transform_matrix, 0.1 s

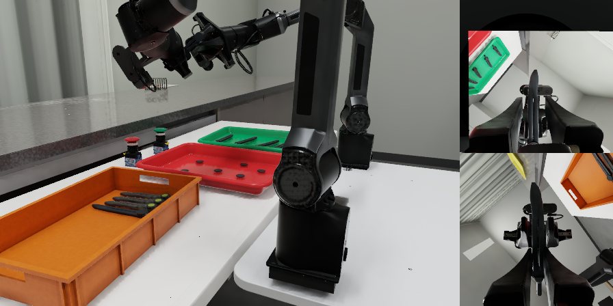R 319 13 310, 17 98 -11, -60 1 -80, 12. L 348 48 288, 32 -92 -24, 60 0 80, 31. Camera -89 745 293, 39 -88 -27, -91 -41 0
right matrix: 0.782 -0.599 0.169 0.319 -0.203 0.012 0.979 0.013 -0.589 -0.800 -0.112 0.310; gripper: 0.012
left matrix: 0.729 0.604 0.322 0.348 0.403 0.001 -0.915 0.048 -0.553 0.797 -0.243 0.288; gripper: 0.031

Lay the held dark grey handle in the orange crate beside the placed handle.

right matrix: 0.782 -0.599 0.170 0.319 -0.203 0.012 0.979 0.013 -0.589 -0.800 -0.113 0.308; gripper: 0.000
left matrix: 0.733 0.598 0.324 0.349 0.406 -0.002 -0.914 0.040 -0.546 0.801 -0.244 0.286; gripper: 0.032
